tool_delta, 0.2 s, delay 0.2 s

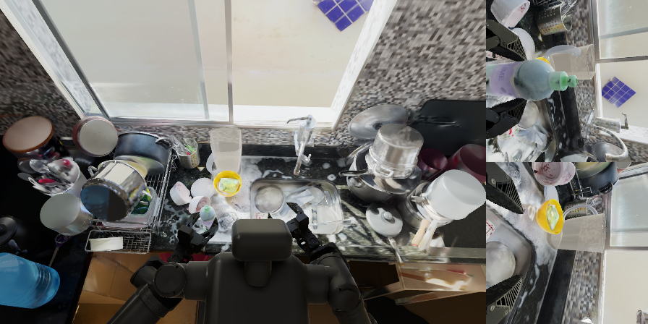R 166 1145 481, -48 32 82, 86 0 51, 95. L -119 1079 409, 37 35 86, 92 0 -39, 59. Camera 1413, 2 85 53, 100 -2 0

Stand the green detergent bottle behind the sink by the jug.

R505448527521498493500 L523538554486502506460
